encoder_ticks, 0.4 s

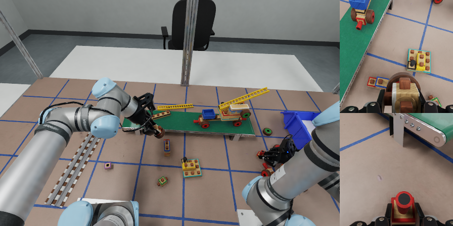R joints 32 -80 145 -135 -48 -118, 407 -438 18, 44 55 -71, 78 -63 0, 31. L joints -82 -65 -125 -75 58 77, 358 142 270, 12 -51 -85, -95 -30 5, 43. Camera -110 57 897, 67 3 -74, 6 -100 1
2407,1132,3697,507,1502,711,31,1111,1309,624,1200,2710,2927,43

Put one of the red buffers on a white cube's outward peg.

2407,1088,3687,561,1502,710,0,1111,1309,624,1200,2710,2927,3
